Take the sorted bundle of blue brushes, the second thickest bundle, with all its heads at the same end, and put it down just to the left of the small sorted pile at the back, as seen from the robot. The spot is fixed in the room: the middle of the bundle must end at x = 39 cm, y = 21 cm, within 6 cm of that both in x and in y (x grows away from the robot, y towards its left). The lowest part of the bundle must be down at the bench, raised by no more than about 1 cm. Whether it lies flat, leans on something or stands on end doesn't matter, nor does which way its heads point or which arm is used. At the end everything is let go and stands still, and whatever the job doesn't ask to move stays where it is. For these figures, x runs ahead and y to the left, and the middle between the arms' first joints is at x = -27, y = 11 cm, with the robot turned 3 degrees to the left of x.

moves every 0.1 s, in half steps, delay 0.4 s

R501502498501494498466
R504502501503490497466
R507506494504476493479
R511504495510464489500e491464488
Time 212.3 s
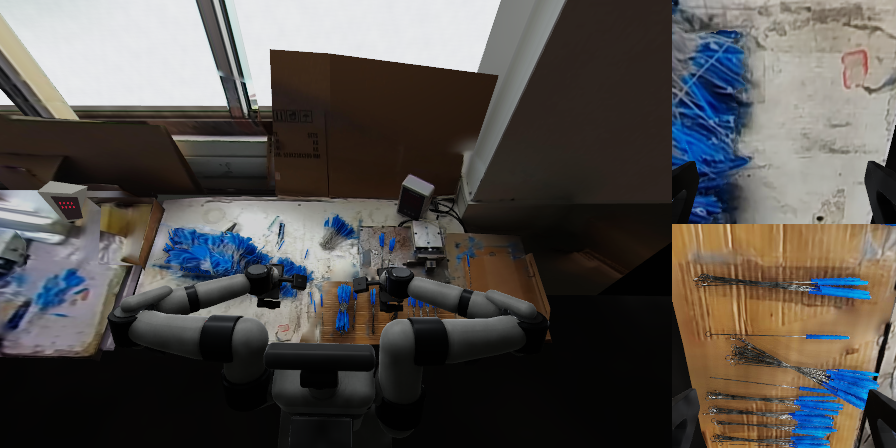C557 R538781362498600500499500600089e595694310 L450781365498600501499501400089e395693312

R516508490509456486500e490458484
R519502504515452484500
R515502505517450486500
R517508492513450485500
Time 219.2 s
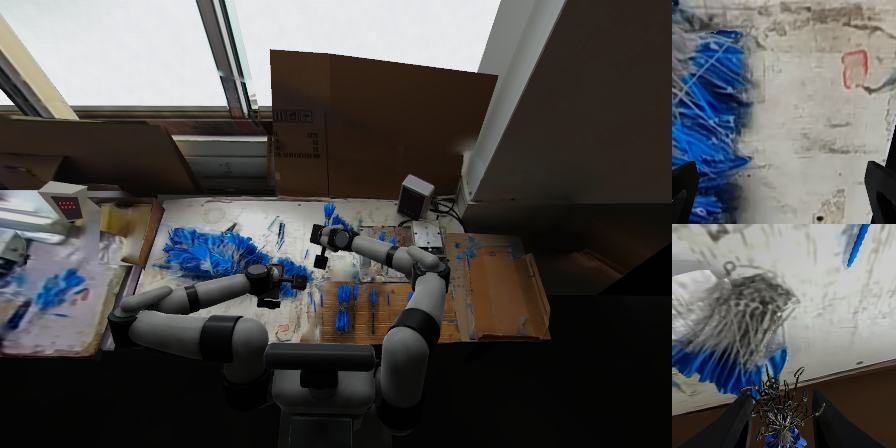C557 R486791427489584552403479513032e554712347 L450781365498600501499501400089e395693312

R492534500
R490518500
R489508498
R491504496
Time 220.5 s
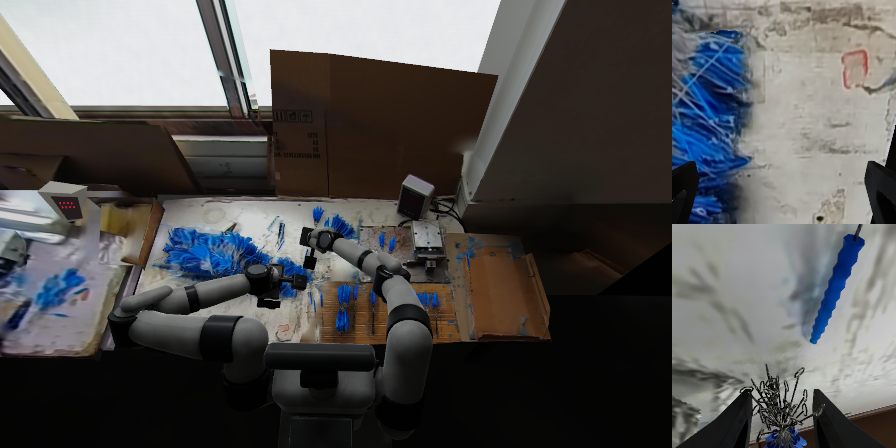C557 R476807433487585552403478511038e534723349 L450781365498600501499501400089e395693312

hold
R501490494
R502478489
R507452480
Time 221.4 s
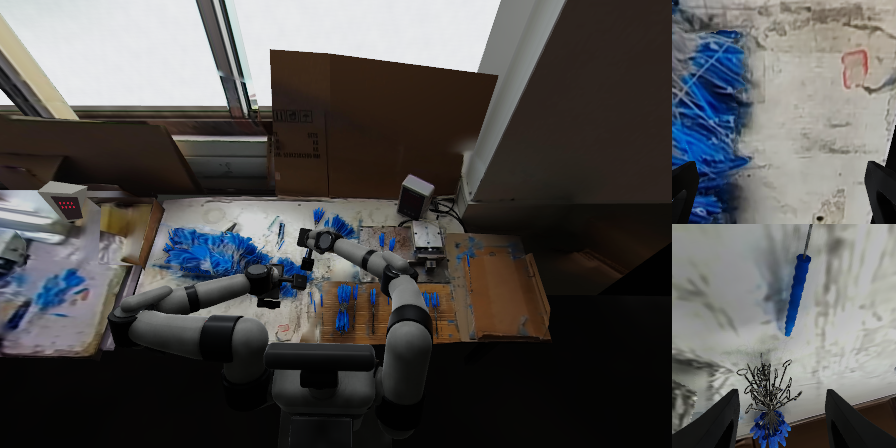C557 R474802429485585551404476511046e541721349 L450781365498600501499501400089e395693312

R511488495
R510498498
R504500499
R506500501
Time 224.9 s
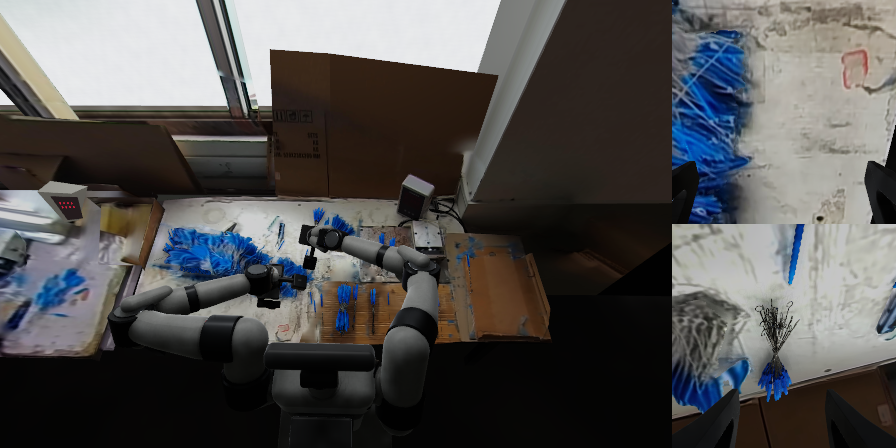C557 R478789424485584552403477511046e551713348 L450781365498600501499501400089e395693312

done
